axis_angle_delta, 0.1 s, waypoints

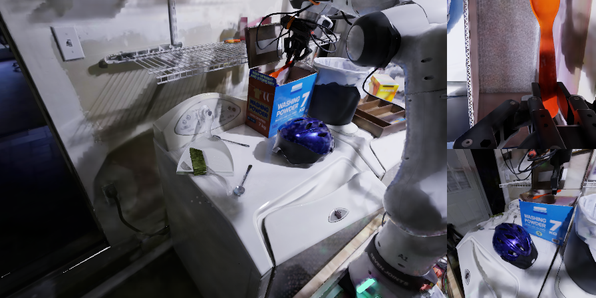R 679 -329 289, 25 4 -97, 96 11 25, 23. Camera 4 521 561, 66 -48 -58, -58 -81 2

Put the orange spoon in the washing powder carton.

position: -0.1 0.1 -6.4; rotation: -0.60 0.80 0.07 3.0; gripper: 0.0
